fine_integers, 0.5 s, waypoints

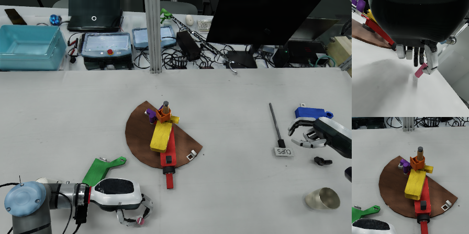R 460 -506 226, 16 97 -19, 95 -21 -24, 38, tips -29 109 192, -30 162 193, -52 159 185, -19 106 114, -62 116 85. L 226 55 65, -84 -47 -27, -48 88 0, 21, tips -66 -109 174, -63 -151 176, -84 -159 173, -37 -102 119, -79 -117 77. Camera 186 -29 844, 50 -7 -86, -6 -100 5
46035,-50555,22643,-15868,-10391,-10609,3834,-2930,10903,19178,-3002,16195,19273,-5154,15933,18498,-1859,10603,11393,-6217,11613,8476,22608,5532,6510,4640,-17949,3507,2062,-6580,-10885,17407,-6289,-15090,17606,-8369,-15903,17287,-3704,-10188,11915,-7949,-11695,7692

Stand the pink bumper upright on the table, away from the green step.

46039,-50568,22647,-15866,-10408,-10605,4008,-2939,11037,19098,-3009,16037,19207,-5154,15918,18490,-1850,10610,11382,-6215,11615,8474,22511,5465,5880,4741,-18031,3508,0,-6578,-10872,17416,-6288,-15084,17603,-8369,-15900,17286,-3683,-10196,11894,-7946,-11697,7689
